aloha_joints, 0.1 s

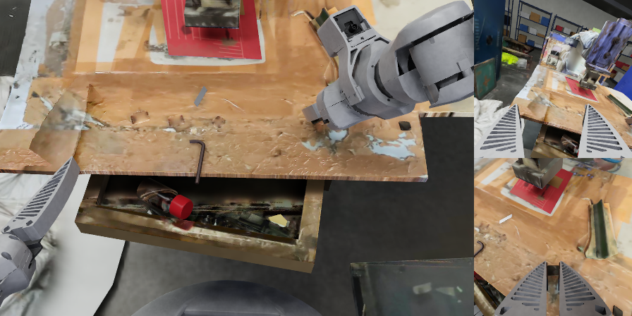R joints -4 -61 -73 -115 113 -57 -41, 535 -120 39, 39 25 -89, 54 -84 0, 21. L joints 141 -16 -9 -167 -17 30 -12, 355 249 134, 93 -3 -37, 9 -95 31, 119. Camera 43 -23 774, 48 2 -88, 5 -100 0
[2.469, -0.284, -0.154, -2.909, -0.292, 0.528, -0.209, 0.99, -0.069, -1.057, -1.275, -2.014, 1.979, -0.998, -0.714, 0.17]

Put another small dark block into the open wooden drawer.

[2.469, -0.284, -0.154, -2.909, -0.292, 0.528, -0.209, 0.99, -0.115, -1.100, -1.272, -2.182, 1.930, -0.972, -0.685, 0.00]
